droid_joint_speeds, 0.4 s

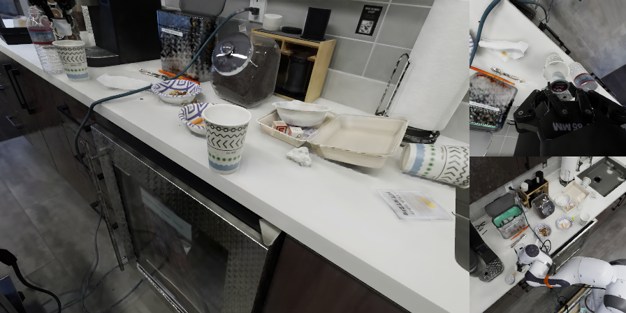R joints 48 -9 -25 -137 2 149 -17, 512 237 185, 27 21 -94, -62 79 0, 50. Camera 200 -692 299, 67 49 -56, 64 -77 9

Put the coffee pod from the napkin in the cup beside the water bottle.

[0.03, 0.12, -0.03, -0.04, 0.11, 0.15, -0.09, 0.88]
